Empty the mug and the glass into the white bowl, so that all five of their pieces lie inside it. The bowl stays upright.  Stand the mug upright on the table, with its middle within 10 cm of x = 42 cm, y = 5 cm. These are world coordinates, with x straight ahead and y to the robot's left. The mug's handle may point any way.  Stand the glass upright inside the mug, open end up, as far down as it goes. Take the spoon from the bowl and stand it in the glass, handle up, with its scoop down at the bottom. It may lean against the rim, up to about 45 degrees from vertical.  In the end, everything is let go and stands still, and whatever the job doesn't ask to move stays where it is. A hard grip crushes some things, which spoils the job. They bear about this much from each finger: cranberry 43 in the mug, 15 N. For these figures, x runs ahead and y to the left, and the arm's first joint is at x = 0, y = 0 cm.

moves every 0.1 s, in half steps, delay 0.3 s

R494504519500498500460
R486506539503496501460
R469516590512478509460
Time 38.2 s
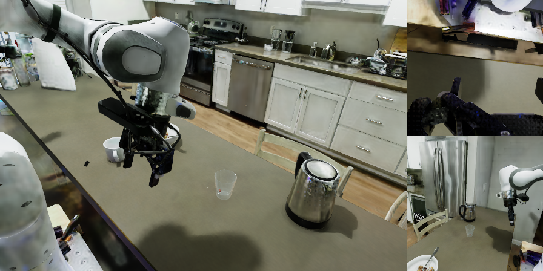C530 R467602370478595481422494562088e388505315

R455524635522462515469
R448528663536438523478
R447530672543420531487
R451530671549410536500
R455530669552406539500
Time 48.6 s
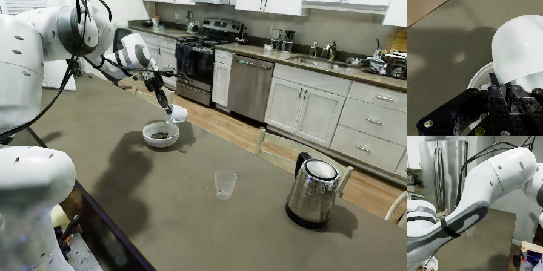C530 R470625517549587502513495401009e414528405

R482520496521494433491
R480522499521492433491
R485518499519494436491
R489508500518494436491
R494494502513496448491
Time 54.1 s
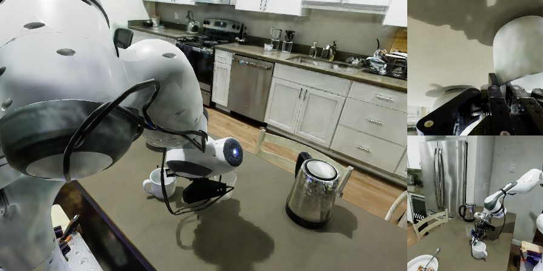C530 R482643430455567559414486450008e466522315

R518502498
R514502497
R513502495
R511502496
R507502495
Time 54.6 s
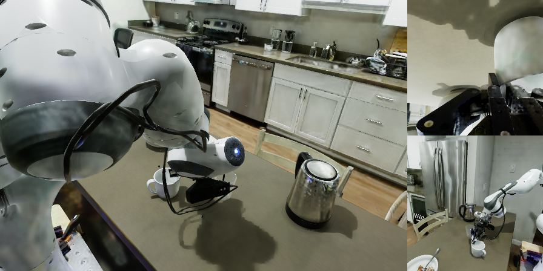C530 R485643430458568560413489451008e466522315

R505502496
R505502496
R505502496
R505502496
R505502496
R505502496
R505502496
R505502496
R505502496
R505502496
R505502496500500500532
R505502496500500500532
R503502497500500500531
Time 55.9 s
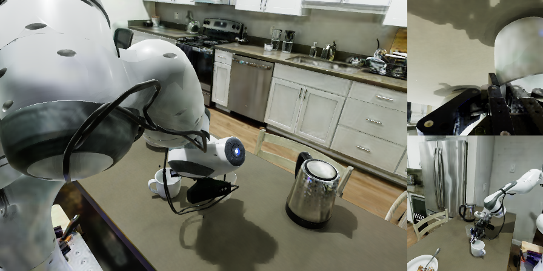C530 R486643430458568560413490452008e466522315

R499498498500500500522
R498494505501500502513
R496492506
R496492506
R496492506
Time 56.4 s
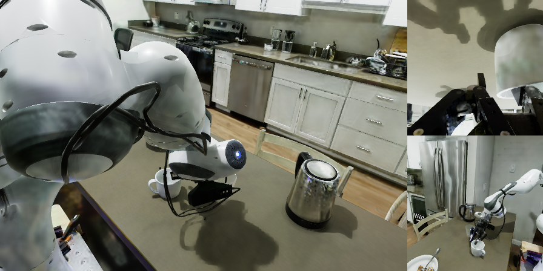C530 R488644429459569560413491452038e466522315

R498492505
R497492503
R498494501
R498496501
hold
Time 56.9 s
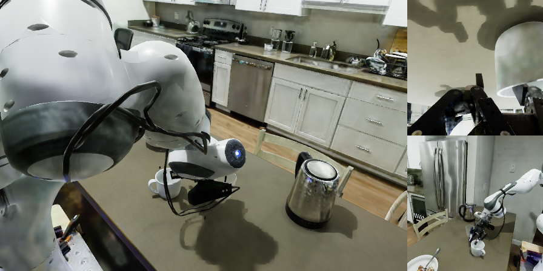C530 R487643429459568560413491451040e466522315

R505484490
R512472481
R543444459498512501500
R571422438498522501500
R608418421494548502500
